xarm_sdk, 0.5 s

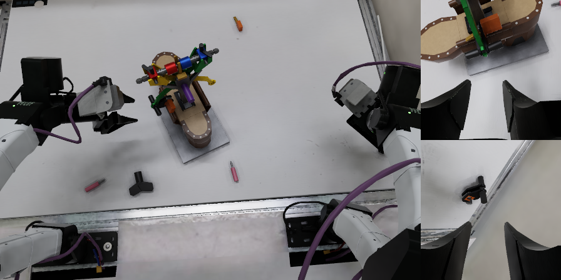R 207 -457 109, 34 -40 -85, 53 -66 53, 44. L 291 139 147, 21 -87 -45, -97 -13 -21, 44. Camera -30 -28 804, 33 -1 -94, -7 -100 -1
right.set_servo_cartesian([206.7, -457.0, 108.8, 148.1, -0.6, 39.1])
right.set_gripper_position(439)
left.set_servo_cartesian([290.5, 138.8, 146.9, -154.6, -60.1, -105.0])
left.set_gripper_position(434)

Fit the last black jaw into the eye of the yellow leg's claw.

right.set_servo_cartesian([210.7, -464.7, 90.9, 150.8, 0.5, 41.3])
right.set_gripper_position(450)
left.set_servo_cartesian([290.6, 138.7, 146.9, -154.6, -60.1, -105.1])
left.set_gripper_position(432)
